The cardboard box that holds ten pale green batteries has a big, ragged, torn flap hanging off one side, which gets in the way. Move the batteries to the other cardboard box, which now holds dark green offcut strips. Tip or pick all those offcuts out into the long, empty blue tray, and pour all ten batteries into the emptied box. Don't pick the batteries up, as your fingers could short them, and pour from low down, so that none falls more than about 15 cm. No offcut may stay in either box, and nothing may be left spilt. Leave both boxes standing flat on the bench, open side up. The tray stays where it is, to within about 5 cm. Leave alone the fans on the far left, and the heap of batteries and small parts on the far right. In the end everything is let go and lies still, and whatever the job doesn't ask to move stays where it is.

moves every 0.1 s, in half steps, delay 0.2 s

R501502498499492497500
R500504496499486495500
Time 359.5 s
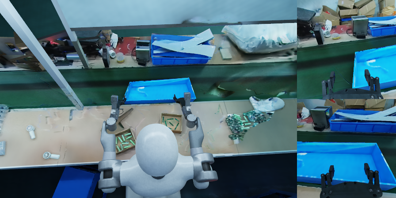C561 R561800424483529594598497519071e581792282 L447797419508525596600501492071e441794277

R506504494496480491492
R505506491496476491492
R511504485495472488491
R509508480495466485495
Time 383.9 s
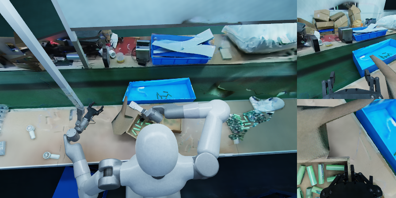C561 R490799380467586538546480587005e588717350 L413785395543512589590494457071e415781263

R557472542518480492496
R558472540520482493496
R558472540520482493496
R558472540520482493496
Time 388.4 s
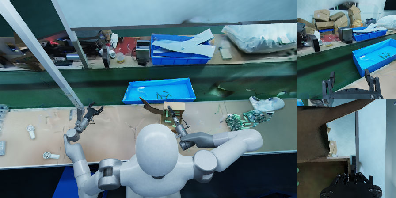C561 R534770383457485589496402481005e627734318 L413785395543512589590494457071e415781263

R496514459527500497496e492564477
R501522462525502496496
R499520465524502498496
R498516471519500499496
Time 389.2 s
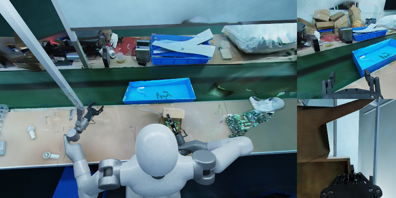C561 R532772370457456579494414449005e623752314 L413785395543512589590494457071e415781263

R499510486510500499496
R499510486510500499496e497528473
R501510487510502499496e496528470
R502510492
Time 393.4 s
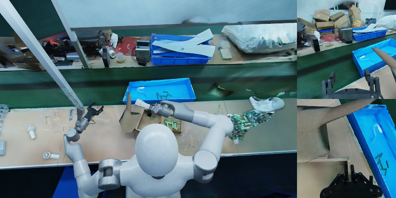C561 R498794387465584541535471589005e598743342 L413785395543512589590494457071e415781263

R446534453483526509496
R446532453485526510496e453498517
R450534451488528509496e454486520
R458530460493530505496
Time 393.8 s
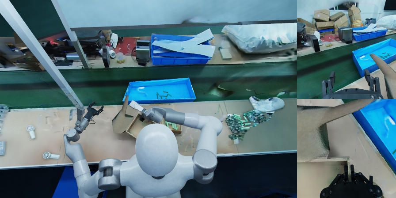C561 R487800378468587538553484583005e587750344 L413785395543512589590494457071e415781263

R456536452490530506496
R456540447491532508496
R460542445492534507496e439504506
R463544444493536505496e431458525
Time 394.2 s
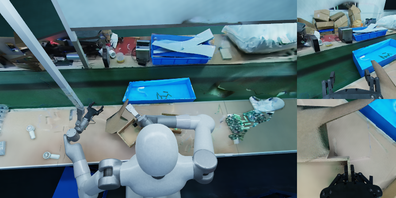C561 R478806370472587540572492569005e577751346 L413785395543512589590494457071e415781263

R480520475500520500496
R487520483503514499496
R487530479499522502496e456474509
R484530472499518502496
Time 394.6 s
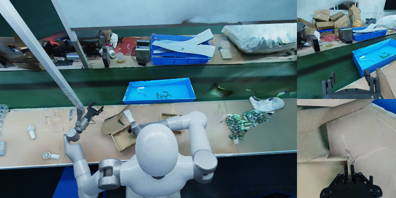C561 R472813361477588542585497552005e566749348 L413785395543512589590494457071e415781263

R492524491502508501496
R498526496
R501526498e490484506
R501520498e489478507
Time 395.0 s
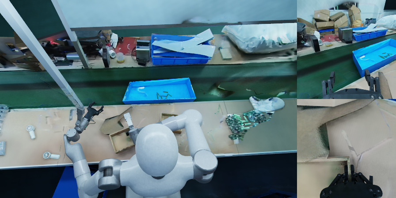C561 R470818357480588544590498544005e559746349 L413785395543512589590494457071e415781263

R501512505
R501514503
R500516500
R500518500
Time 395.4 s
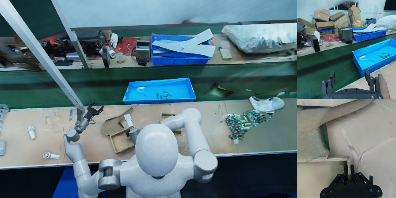C561 R470822357481588544590498544005e558745349 L413785395543512589590494457071e415781263

R500512500e495492501
R500504500e494490503
R500500500
hold
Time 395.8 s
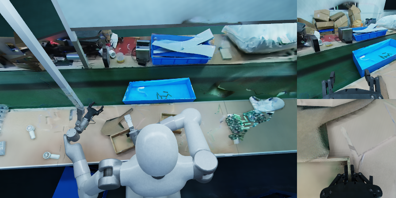C561 R470825357481588544590498543005e557745349 L413785395543512589590494457071e415781263

hold
R500500500500500500514
R500500500500500500512
R500500500500500500509
hold
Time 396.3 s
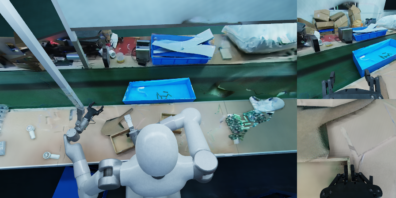C561 R470825357481588544590498543006e557744349 L413785395543512589590494457071e415781263

hold
hold
hold
R500496500500500500517
R500492500500500500517
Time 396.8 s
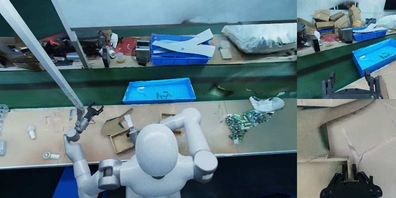C561 R470825357481588544590498543015e557744349 L413785395543512589590494457071e415781263

R500478500500500500514
R500466500500500500506
R510444506501502503538
R520426509500502504537
